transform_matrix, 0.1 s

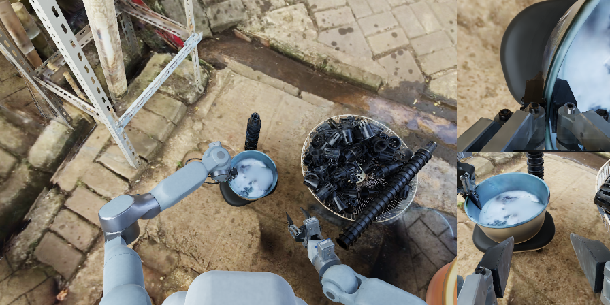R 375 -203 299, 80 31 -51, 37 -93 0, 54. L 532 28 142, 11 -15 -98, 26 -95 17, 4. Camera 68 22 1519, 39 1 -92, 4 -100 1
right matrix: 0.475 0.367 0.800 0.375 0.189 -0.930 0.314 -0.203 0.860 0.002 -0.511 0.299; gripper: 0.054
left matrix: 0.961 0.255 0.108 0.532 0.269 -0.952 -0.147 0.028 0.065 0.170 -0.983 0.142; gripper: 0.004

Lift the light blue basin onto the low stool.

right matrix: 0.474 0.368 0.800 0.375 0.189 -0.930 0.316 -0.203 0.860 0.002 -0.510 0.299; gripper: 0.055
left matrix: 0.961 0.256 0.109 0.535 0.270 -0.952 -0.144 0.030 0.067 0.168 -0.984 0.136; gripper: 0.000
